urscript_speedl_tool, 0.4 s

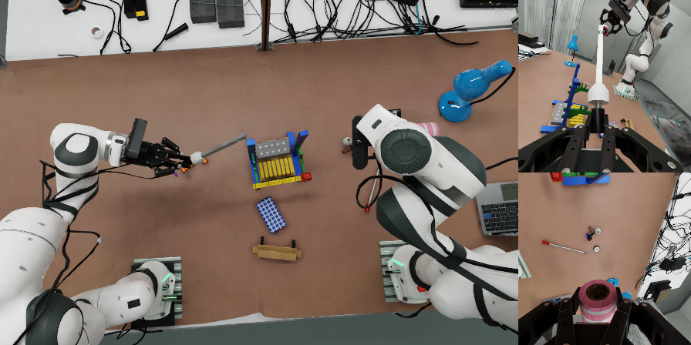R 354 722 198, 38 87 31, -10 -30 95, 57. L -225 862 155, 94 32 -15, -2 -36 -93, 23. Camera 1203, 0 99 14, 100 0 0

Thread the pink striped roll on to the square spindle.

speedl(in_tool([0.057, 0.134, -0.237, -0.63, -0.28, -0.77]), a=5) # right
rq_move(208) # right
speedl(in_tool([0.165, 0.070, 0.192, -0.43, 0.48, -0.13]), a=5) # left
rq_move(255) # left
